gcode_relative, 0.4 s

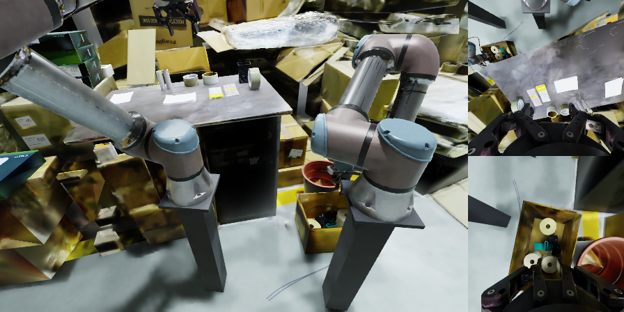R 368 -322 343, -1 0 -100, 92 38 -1, 37. L 370 341 1080, 46 0 -89, 2 100 0, 88. Camera -475 19 1159, 79 17 -58, 16 -98 -8

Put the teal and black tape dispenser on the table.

T1 G91 G1 X-0.4 Y-2.6 Z-101.8 A0.0 B0.0 C0.0 S37.1
